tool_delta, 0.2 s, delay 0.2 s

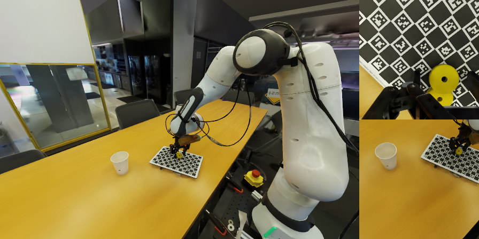R 15 563 638, -3 100 -6, -87 -6 -49, 64. Camera 591, 1 43 90, 100 -3 0

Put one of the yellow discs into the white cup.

R501500500500501500460
